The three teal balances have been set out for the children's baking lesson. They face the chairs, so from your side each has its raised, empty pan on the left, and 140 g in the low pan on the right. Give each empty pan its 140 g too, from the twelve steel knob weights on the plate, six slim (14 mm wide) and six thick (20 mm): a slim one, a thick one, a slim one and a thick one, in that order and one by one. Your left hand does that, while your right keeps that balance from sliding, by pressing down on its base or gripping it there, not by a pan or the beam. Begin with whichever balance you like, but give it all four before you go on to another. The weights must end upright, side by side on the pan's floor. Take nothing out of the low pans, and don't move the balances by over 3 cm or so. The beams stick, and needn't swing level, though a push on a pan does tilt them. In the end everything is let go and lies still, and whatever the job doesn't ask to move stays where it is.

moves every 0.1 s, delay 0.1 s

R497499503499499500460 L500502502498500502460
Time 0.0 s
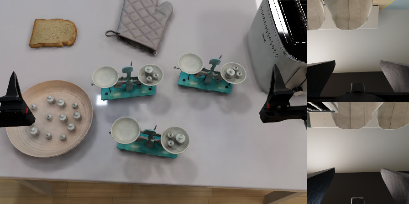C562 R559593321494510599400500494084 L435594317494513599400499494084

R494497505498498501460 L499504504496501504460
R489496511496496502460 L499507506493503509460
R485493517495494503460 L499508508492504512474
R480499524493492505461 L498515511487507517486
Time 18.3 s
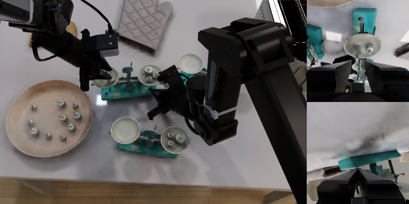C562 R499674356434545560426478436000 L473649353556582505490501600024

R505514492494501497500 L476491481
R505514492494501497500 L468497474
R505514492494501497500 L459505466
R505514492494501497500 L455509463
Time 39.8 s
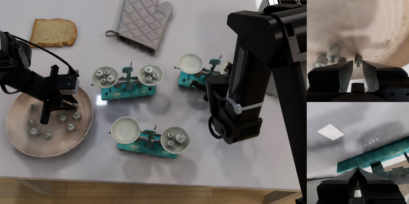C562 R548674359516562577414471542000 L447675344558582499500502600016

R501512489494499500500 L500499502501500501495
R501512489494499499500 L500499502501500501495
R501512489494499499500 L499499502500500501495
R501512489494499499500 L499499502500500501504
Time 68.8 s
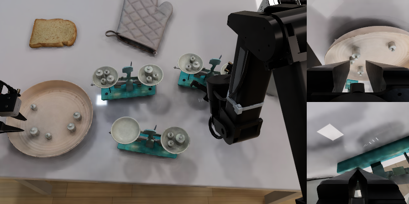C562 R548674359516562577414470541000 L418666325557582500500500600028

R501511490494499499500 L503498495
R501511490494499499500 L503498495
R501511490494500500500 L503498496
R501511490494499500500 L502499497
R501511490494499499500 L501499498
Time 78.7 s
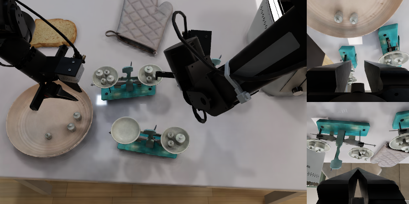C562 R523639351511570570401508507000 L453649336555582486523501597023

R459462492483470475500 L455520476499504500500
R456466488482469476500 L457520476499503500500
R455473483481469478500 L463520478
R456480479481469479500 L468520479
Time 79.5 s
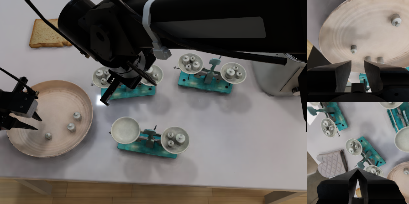C562 R489623335513590541452542423000 L428666324555582486525500597023

R451511472498465485500 L502505493
R451515474502464487500 L502501493
R454521477507465487500 L502499493
R455524479510468488500 L502499493
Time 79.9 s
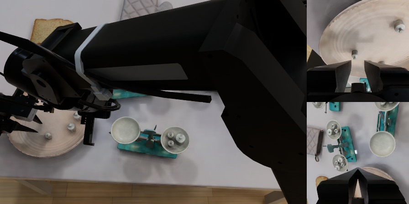C562 R475630323513589543495544410000 L428667324555582486525499597023

R463533480512474484500 L501499495
R469540479512478480500 L501499496
R485543483511488477500 L501499497
R498542487510495476500
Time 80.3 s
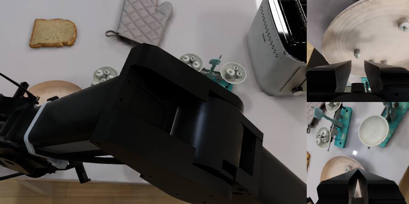C562 R464646312518580557536548420000 L428667323555582485526501597023

R510532495509503480500
R514523497508508485500
R517516500508511488500
R522516500508511488500
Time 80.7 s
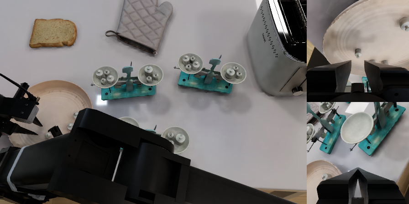C562 R468660309540567562547543423000 L428667322555582484526501597023

R524516503508510491500
R523515508507510495500
R514510510506507501500
R507506510505505503500
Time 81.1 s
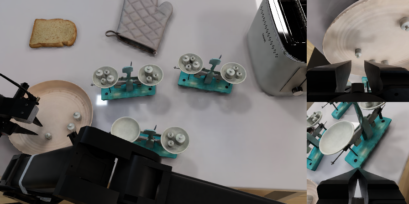C562 R478668310556557560543542420000 L428667322555582484526501597023

R498502506504502504500
R495499504503500504500
R495498503503499503500
R495497503503499502500
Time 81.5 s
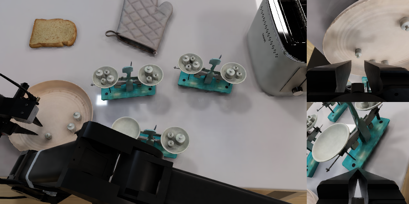C562 R480670311557557559539544419000 L428667322555582484526501597023

R494496504503499502500
R494496503503500502500
R496497502
R498499501
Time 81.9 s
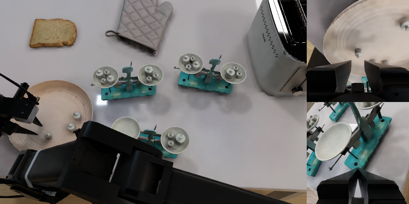C562 R479669312556557560539546420000 L428667322555582484526501597023

hold
hold
hold
hold
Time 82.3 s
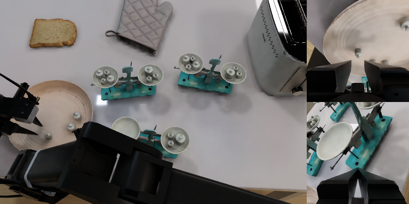C562 R478669312556557561539547421000 L428667322555582484526501597023

hold
R501501501 L501503500
R502502502500500501500 L503506500
R504504503500501502500 L505510499
R503503505 L506514498
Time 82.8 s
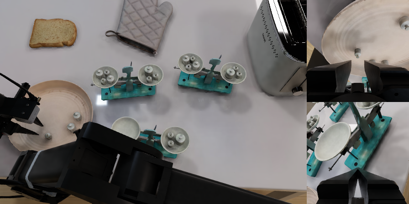C562 R479670312556556561539547421000 L429668322555582484526501596023

R502502506500502503500 L507514499
R503503506500502502500 L506513500
R503503505500502502500 L506510500
R503503505 L505509500
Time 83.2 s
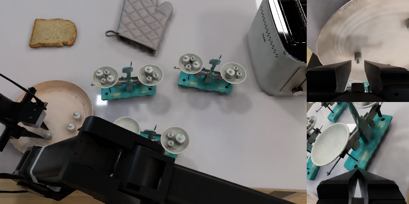C562 R481671314556557560536548420000 L431672321554582484527501596023

R502503504500501502500 L504506500
R502503504 L503505501
R502507502500502502500 L502504501
R501512501499502502500 L503503501
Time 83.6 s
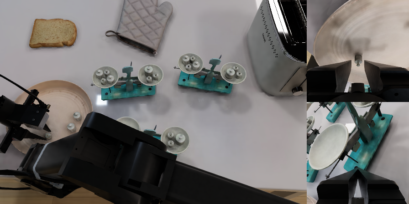C562 R481672314556558559534549420000 L432674321554582484527501596023

R502513499498502502500 L502502501500498498485
R503515496497503503500 L502501501500498498485
R503515496497503503500 L501501501500499499492
R503514496497503503500 L501501501500499499495
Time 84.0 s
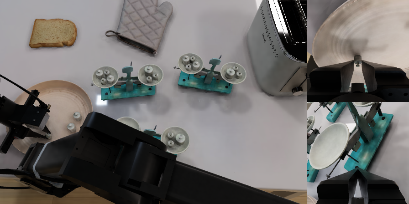C562 R481672315556558559534549420000 L432674321555582484527501596014

R503514496498503503500 L501501501500499499495
R503514497498502503500 L500501501500499499495
R503514497498502502500 L500501500500500500504
R502513497497502502500
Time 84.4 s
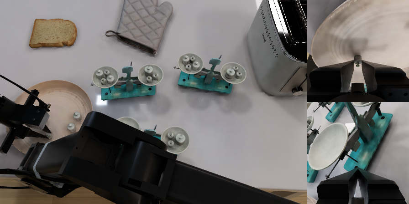C562 R481672315555559559534549420000 L432674322556581484526501597014

R502513497497502502500
R502514497497502502500
R503513497498502502500 L499493500
R503513497498502502500 L500486500
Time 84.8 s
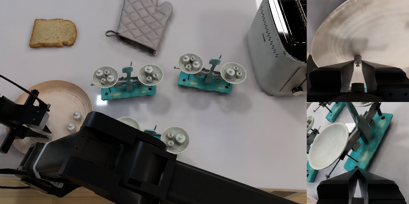C562 R481672315556558559534549420000 L432674321556581484526501597014

R503514497498502502500 L504470501
R503514496497503502500 L508459501
R503514496497503502500 L521451501501499500500
R503514496498502502500 L532449502501499500500
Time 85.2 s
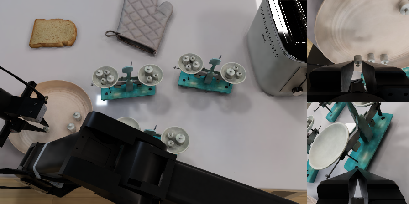C562 R481672315556558559534549420000 L435661322554583486526500596014

R503514497498502503500 L545451504502498499500
R502514497498502503500 L550456504502498499500
R502514496498502502500 L556464501
R503513497498502502500 L559470500500498498500
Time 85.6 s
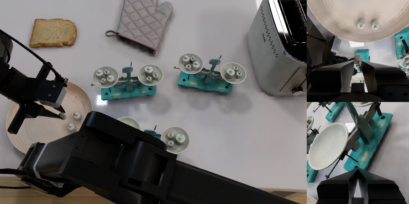C562 R481672315555559559534549420000 L451647324553584487527497596014

R503513496498502502500 L561479495498497498500
R503514496497502502500 L561485493497497498500
R503514496497502502500 L555495492497498498500
R502513496498502502500 L550502493498497498500
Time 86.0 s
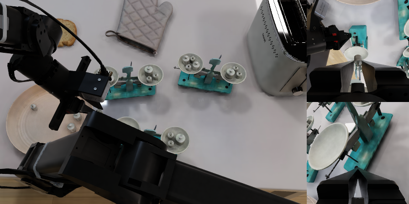C562 R481672315555559559534549420000 L474641322553583485528499596014

R502513497498502502500 L536512496498497498500
R503513497498502502500 L526519499
R503514496497502502500 L513521501
R503514496497502502500 L508518502
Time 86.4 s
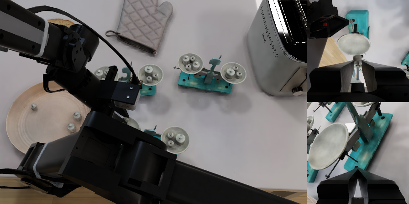C562 R481672315555559559534549420000 L486647320554582483526502596014

R502513496498502502500 L503513504
R502513497498502502500 L503510503
R503513497498502502500 L502507503
R503514496497502502500 L502506502
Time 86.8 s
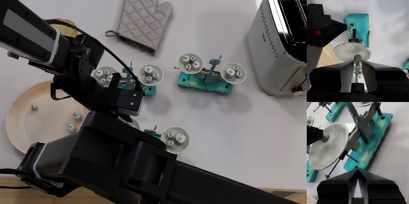C562 R481672315556559559534549420000 L487653320554582484525502597014

R503514496498502502500 L502504502
R502513496498502502500 L502502502
R502513497498502502500 L502500502
R503514496497502502500 L502498502
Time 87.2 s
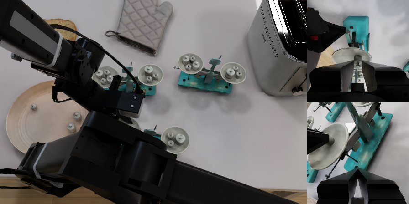C562 R481672315556559559534549420000 L487655320554582484525502597014

R503514496498502502500 L502498502
R503514496498502502500 L502498501
R502513496498502502500 L502498501
R502514496498502502500 L502499501
R503514496498502502500 L501499501
R503514496498502502500
R502514496498503503500
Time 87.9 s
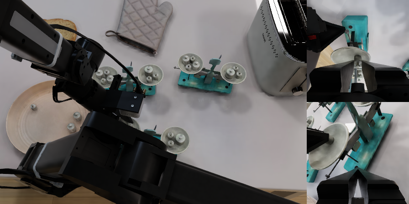C562 R481672315556558559534549420000 L487655320555582485525501597014

R503514496497502502500
R503514497498502502500 L500497500
R503514497498502502500 L500494500
R501504498499501501500 L500488500
R500494500500500500500 L500483501
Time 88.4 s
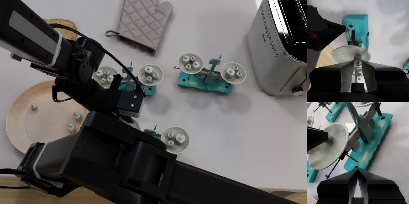C562 R481672315556558559534549420000 L487654320555582484525501597014

R500494499 L500479501
R499493499 L500477501
R496491497 L500479500
R495490495 L499483500
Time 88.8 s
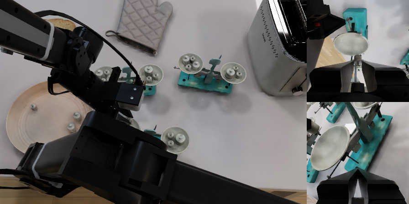C562 R481670314556558559534549420000 L487646320555582485525501597014

R495492495498498498500 L499489500
R496494496496496496500 L499492500
R497496496492492492500 L500495500
R498496496489489488500 L500497501
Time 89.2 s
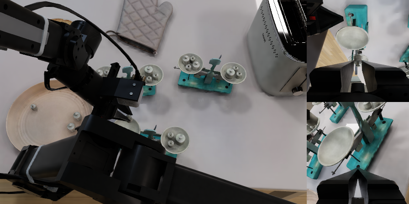C562 R480668313556557560539546420000 L487643320555582484525502597014

R497496496487487486500 L500498501
R498496496487486485500 L500498501
R498497496486485484500 L500498501
R498497496485483482500 L500498501
